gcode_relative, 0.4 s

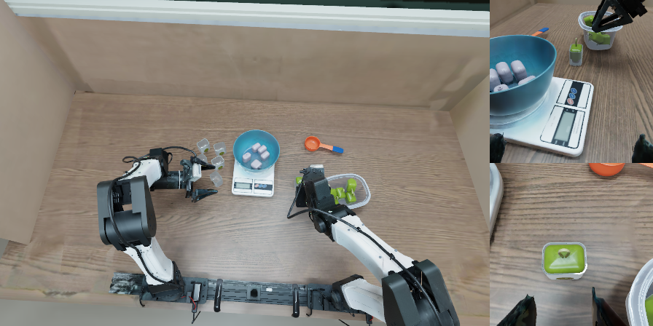R 329 -153 104, 69 5 -72, 8 -100 1, 32. L 326 158 133, 18 -95 -27, -98 -18 -2, 79. Camera -18 32 928, 46 3 -89, 5 -100 0

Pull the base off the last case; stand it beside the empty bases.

T1 G91 G1 X0.0 Y0.0 Z0.0 A0.0 B0.0 C0.0 S32.8
T2 G91 G1 X-0.1 Y-0.5 Z-0.4 A0.0 B-0.2 C0.1 S80.0
